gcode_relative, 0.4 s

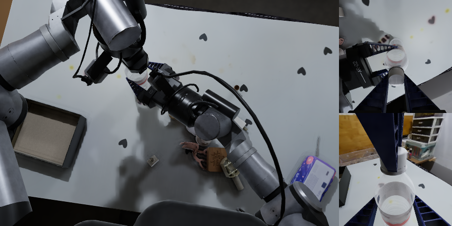R 446 164 138, 46 86 -21, 88 -47 0, 62. L 446 162 218, 0 -1 -100, 63 78 -1, 30. Camera 179 21 1018, 18 3 -98, 16 -99 0

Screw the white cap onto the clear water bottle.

T1 G91 G1 X-0.2 Y0.2 Z0.4 A0.0 B0.0 C0.0 S21.9
T2 G91 G1 X0.0 Y0.1 Z-0.8 A0.2 B-0.1 C-20.3 S0.0
